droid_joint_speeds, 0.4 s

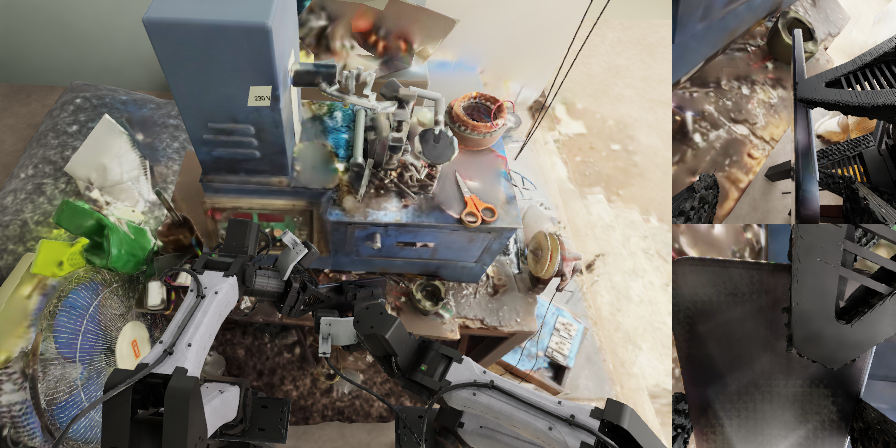R joints 59 53 22 -2 21 -56, 207 8 120, 71 47 -52, 60 -3 80, 75. L joints -2 69 42 -45 55 32, 214 62 139, 13 -83 -55, -74 -45 50, 62. Camera -94 25 873, 54 1 -84, 6 -100 2

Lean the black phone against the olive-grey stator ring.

[0.00, 0.00, 0.00, 0.00, 0.00, 0.00, 0.63, -0.12, 0.00, -0.09, 0.25, -0.04, -0.19, 0.34]
